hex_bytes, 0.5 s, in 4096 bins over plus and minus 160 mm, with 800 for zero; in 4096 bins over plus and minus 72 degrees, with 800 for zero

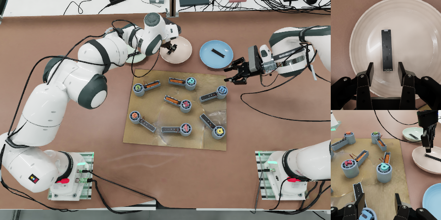R 283 888 500, -81 58 6, 8 2 100, 54. L -7 987 744, 20 94 29, 79 2 -61, 46. Camera 1037, -3 94 34, 100 3 0

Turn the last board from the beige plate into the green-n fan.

8008057FF8048047FD6487E68068368018018057C2
